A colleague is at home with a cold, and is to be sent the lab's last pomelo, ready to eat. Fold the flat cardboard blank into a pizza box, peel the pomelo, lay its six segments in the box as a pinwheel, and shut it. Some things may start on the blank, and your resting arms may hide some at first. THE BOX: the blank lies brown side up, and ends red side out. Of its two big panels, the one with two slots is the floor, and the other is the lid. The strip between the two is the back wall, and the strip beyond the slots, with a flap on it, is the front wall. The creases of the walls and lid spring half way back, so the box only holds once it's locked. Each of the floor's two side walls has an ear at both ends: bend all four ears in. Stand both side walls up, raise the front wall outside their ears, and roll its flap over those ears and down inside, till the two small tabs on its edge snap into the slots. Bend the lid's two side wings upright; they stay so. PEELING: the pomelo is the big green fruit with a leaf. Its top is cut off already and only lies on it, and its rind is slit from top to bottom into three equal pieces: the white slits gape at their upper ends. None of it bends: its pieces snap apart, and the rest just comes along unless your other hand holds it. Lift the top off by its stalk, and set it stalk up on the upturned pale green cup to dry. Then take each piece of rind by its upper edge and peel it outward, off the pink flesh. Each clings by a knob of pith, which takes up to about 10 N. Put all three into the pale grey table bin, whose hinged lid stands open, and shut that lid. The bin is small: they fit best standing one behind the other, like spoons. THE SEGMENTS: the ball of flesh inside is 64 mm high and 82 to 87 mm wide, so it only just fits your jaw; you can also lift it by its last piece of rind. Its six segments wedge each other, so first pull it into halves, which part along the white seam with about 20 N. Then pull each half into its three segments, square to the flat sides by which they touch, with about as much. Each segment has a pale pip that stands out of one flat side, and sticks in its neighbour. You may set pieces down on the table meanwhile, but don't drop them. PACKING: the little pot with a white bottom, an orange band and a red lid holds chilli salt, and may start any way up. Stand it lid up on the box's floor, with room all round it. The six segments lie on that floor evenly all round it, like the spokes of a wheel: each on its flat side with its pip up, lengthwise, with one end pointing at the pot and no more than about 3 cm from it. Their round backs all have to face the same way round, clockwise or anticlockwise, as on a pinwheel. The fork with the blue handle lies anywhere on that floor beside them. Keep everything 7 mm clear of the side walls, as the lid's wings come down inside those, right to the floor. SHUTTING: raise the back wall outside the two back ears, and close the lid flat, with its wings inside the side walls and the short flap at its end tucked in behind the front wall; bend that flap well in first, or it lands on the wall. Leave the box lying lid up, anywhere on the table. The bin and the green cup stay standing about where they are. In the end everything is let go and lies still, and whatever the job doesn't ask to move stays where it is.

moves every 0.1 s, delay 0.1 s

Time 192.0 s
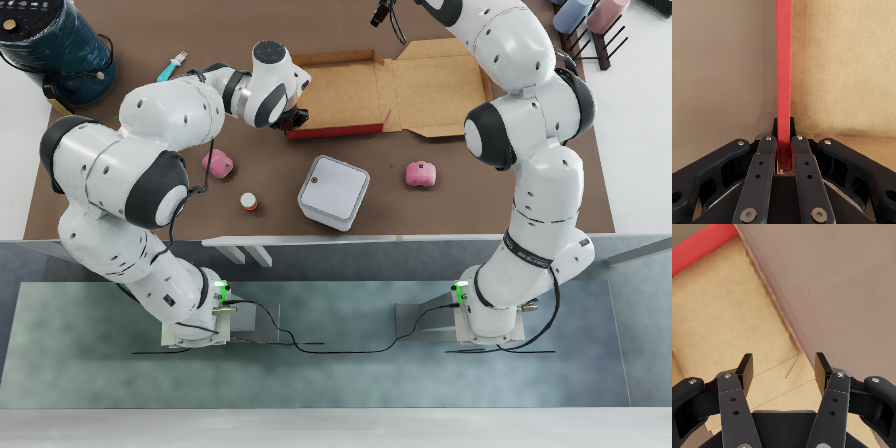C574 R527739454465594500539514591056e583670339 L465782395500600500600500508010e417651308

R500504506 L502500502
R500504506 L502500502
R500504506 L502500502
R500504506 L502500502
R500504506 L502500502
R500504506 L502500502
R499503505 L501500502
R498502503
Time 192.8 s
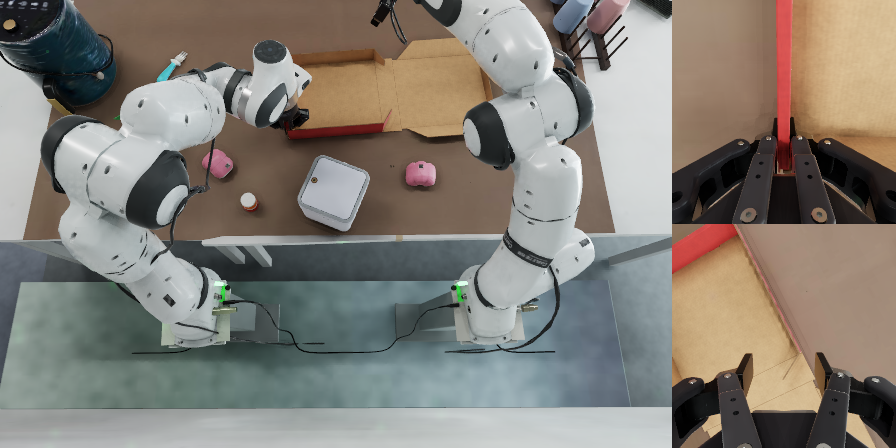C574 R528739455466594501538513592056e583671339 L466782395500600501600500508010e417651308

R498500501
R498499500
R498499500
hold
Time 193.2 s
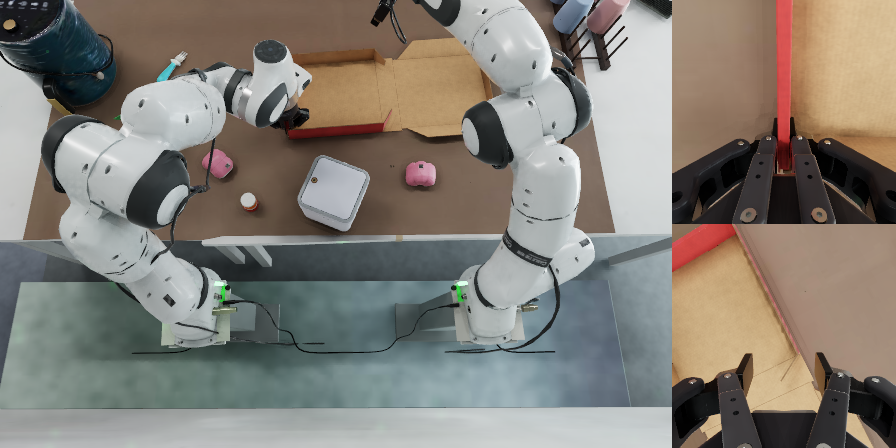C574 R527740456466594501538513592056e583672340 L466782396500600501600500508010e417651309

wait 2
R500485498500501501500 L500500500500500500520
R501470496499503501500 L500500500500500500520
R502457495499505500500 L500500500500500500520
R507456488497514500500 L500499500500500500508
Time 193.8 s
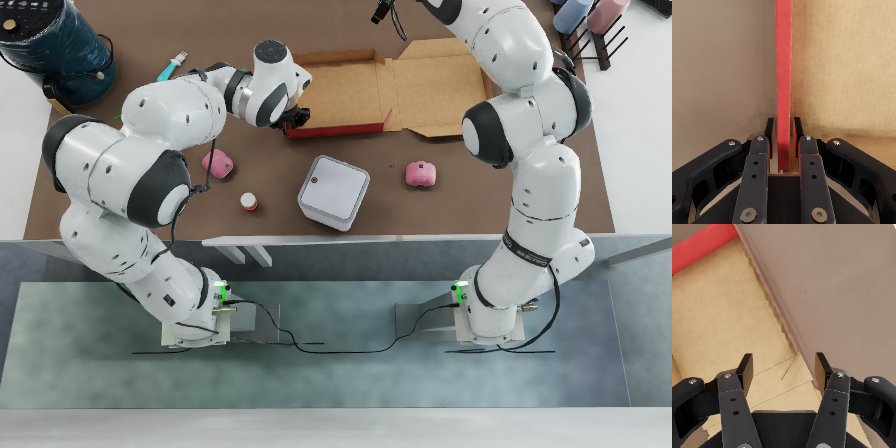C574 R528736456466594501537513592056e583671340 L466783396500600501600500508026e418651309

R512461481496521499500 L500497500
R514474476495523498505 L501481500
R515485472495522497505 L500466499
R514494470495520497505 L499453498
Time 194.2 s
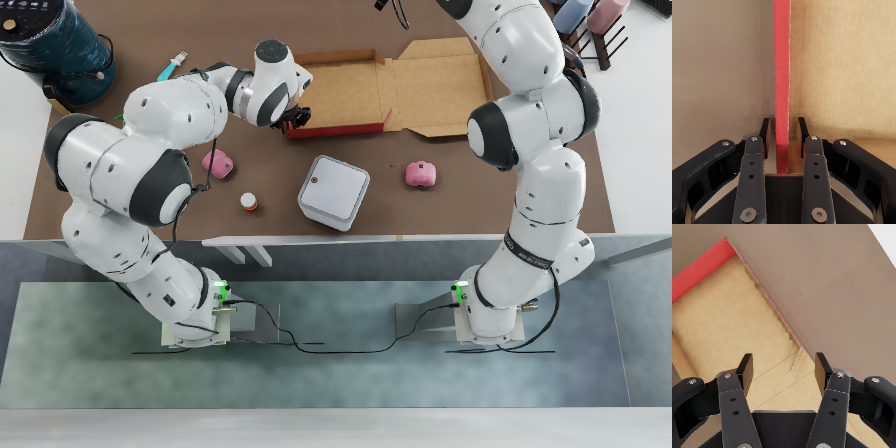C574 R530725454466594503553516583061e585668336 L466782397500600501600500508030e417651309

R511498475497516497500 L497454495
R512500476498516497500 L494449493
R513501477498518497500 L492447491
R513500476498519497500 L492444491
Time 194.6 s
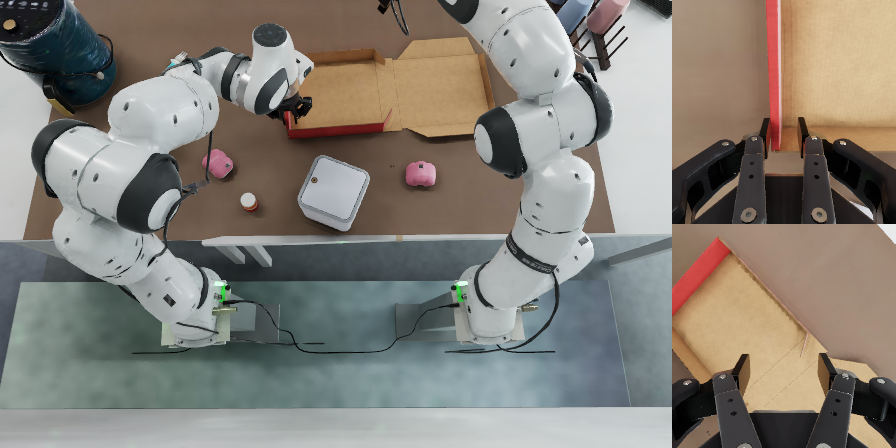C574 R533724450468595504563518575061e586664332 L468771398501600500600499507030e414650306

R511500477499516498500 L492454491
R512499476498517498500 L479463489498494500509
R514499474498519498500 L465471486495489499509
R515499474498519497500 L457477485494486499508
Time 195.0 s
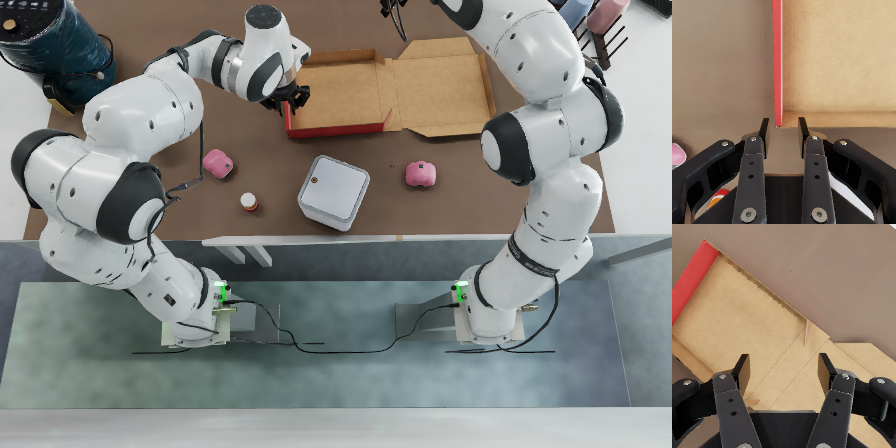C574 R536724447471595506575519563061e587660326 L465759397502600499599498510039e409648301

R515499473498520497506 L451481483493484498509
R514499471498520498506 L451486479492483496509
R514500472498520498506 L453490475492483495508
R515500471498521498500 L453492473491482494510
